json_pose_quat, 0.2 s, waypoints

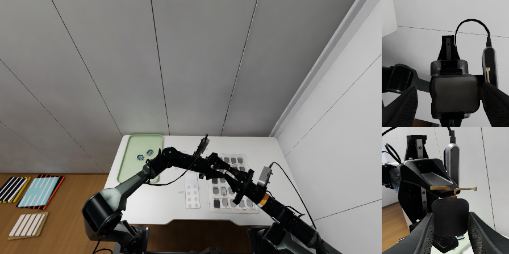R 182 -100 405, 61 78 14, 79 -58 -20, 33. L 190 -85 406, -12 -96 -23, 7 -24 97, 60. Camera -78 52 977, 65 0 -76, 1 -100 1
{"right": {"position": [0.182, -0.100, 0.405], "rotation": [0.401, -0.614, -0.226, -0.641], "gripper": 0.033}, "left": {"position": [0.190, -0.085, 0.406], "rotation": [0.615, 0.786, -0.008, -0.070], "gripper": 0.060}}

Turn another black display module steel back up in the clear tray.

{"right": {"gripper": 0.023}, "left": {"position": [0.192, -0.086, 0.411], "rotation": [0.619, 0.783, -0.006, -0.067]}}
